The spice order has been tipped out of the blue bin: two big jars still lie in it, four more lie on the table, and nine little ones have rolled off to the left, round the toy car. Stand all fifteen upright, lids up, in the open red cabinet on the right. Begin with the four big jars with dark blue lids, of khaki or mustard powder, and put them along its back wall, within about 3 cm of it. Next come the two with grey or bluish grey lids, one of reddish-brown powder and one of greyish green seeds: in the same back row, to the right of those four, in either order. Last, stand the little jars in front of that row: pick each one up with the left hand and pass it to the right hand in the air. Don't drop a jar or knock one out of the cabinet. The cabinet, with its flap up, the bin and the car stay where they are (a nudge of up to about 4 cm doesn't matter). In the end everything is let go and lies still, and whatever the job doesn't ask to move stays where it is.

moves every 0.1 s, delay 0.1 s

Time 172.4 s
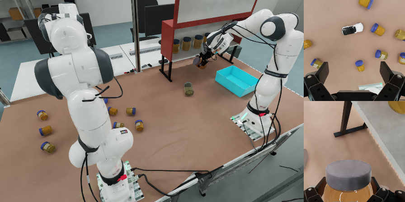C543 R609688585446580528514476596086e671570476 L393635462495600493598506520088e442566356

R578459535506530523490
R578458534506529524490
R577457532507528525490
R576456532508528525490
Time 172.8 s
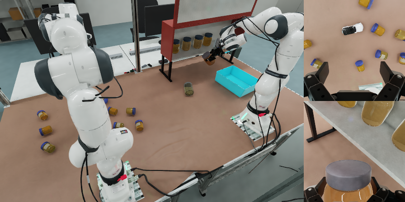C543 R629681597442568545542477588086e677569475 L393635462495600493598506520088e442566356

R576455530510527525490
R576454529511527525490
R576453528513526525490
R577452528515526524490
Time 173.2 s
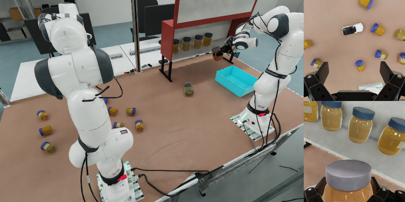C543 R654671610443547568570484570086e683568475 L393635462495600493598506520088e442566356

R578452529517525524490
R578452530518525524490
R571457534518522523490
R565464539517520521490
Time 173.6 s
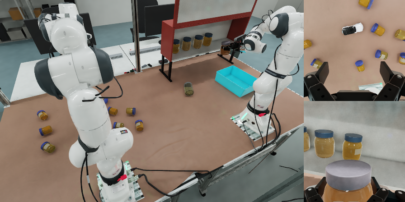C543 R672660619451525583584491553086e686568476 L393635462495600493598506520088e442566356

R545476542513515516490
R528486545509511511490
R515493535505508506490
R510495524503506504490e498507516
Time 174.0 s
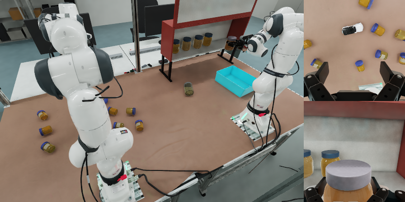C543 R684653629458507590591497542086e686570481 L393635462495600493598506520088e442566356

R509494513502505504490e502503506
R511491506501506505490
R514489503502506505490
R514488502502506504490
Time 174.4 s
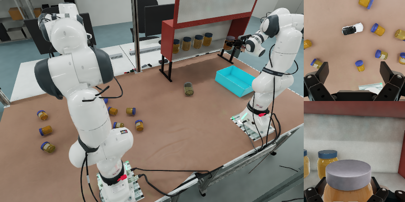C543 R684654633459506591591498542086e685572486 L393635462495600493598506520088e442566356

R511490501501505503490
R506492499501503502490
R502494498
R499496497
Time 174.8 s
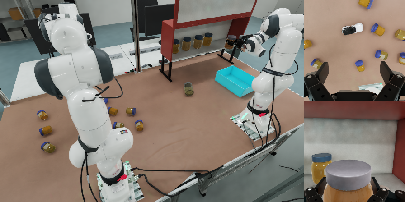C543 R687652634462504592593500538086e686572486 L393635462495600493598506520088e442566356

R499497497
R499499496
R500501496
R500502496
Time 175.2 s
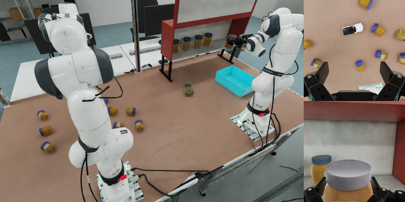C543 R686651634462504593593500538086e686572485 L393635462495600493598506520088e442566356

R500502497
R500502498
hold
hold
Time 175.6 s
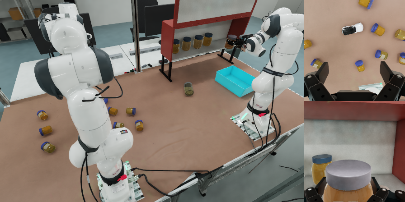C543 R686652633462504593593501538086e686572485 L393635462495600493598506520088e442566356

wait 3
R496500510
R493501520
R486502537
R482505552
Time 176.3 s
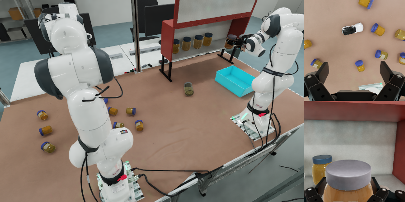C543 R685650635463503593593500537086e685573486 L393635462495600493598506520088e442566356

R478511566
R475517575
R473521579498499499490
R472522581
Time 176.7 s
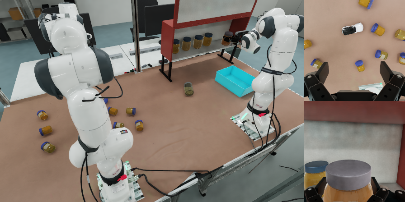C543 R679649649463502593593498537086e682578495 L393635462495600493598506520088e442566356

R472521579
R472520577
R476522567
R479525558
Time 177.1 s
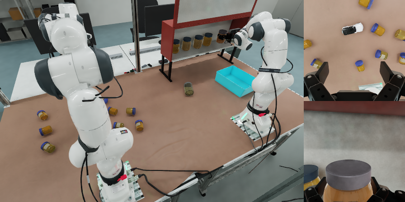C543 R672651668462503593593498538086e677588507 L393635462495600493598506520088e442566356

R486528542
R490528530
R494526520
R496523515
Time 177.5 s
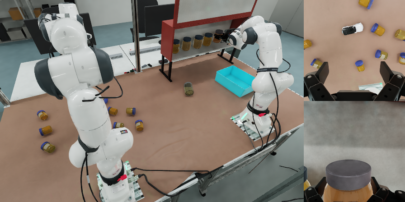C543 R669655675462503593593498538086e675595514 L393635462495600493598506520088e442566356

R498518512
R498515511
R498513510
R498513510
